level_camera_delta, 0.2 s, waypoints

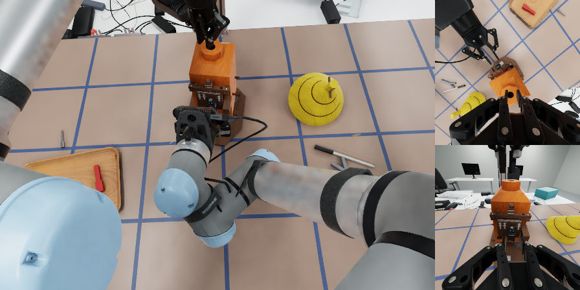R -56 624 384, 13 51 85, 99 -4 -13, 35. L -55 492 503, 0 100 0, -77 0 64, 24. Camera 798, -5 91 42, 100 5 0

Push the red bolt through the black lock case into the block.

R499487490495493490499 L483509486500516499499
